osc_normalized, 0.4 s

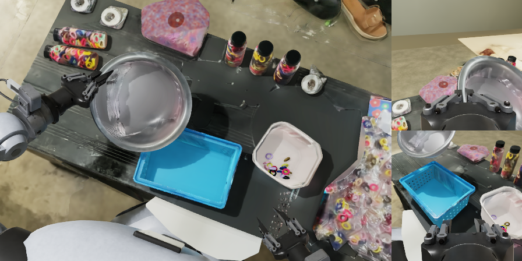R 229 -190 204, 47 57 -67, 77 -64 -1, 46. L 417 291 275, 82 -39 -42, -39 -92 9, 6. Camera 145 -35 1260, 21 8 -98, 35 -94 0

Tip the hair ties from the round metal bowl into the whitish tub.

[0.000, 0.000, 0.000, 0.000, 0.000, 0.000, -0.02, -0.176, 0.472, -0.355, -0.240, 0.280, 0.256, 1.00]
